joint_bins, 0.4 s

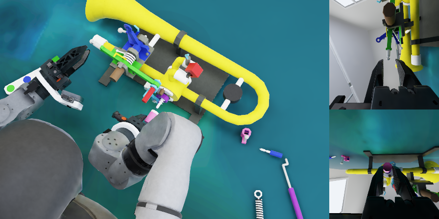R joints -105 -11 128 -28 -39 71 74, 275 -21 78, 72 -12 -69, 18 98 1, 17. L joints -10 54 -22 -4 51 -2 26, 340 153 146, 89 -44 15, 21 8 -98, 27. Camera 6 -175 949, 33 14 -93, 40 -92 0

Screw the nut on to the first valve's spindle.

127 127 128 128 131 127 125 0 128 128 128 128 128 128 128 81
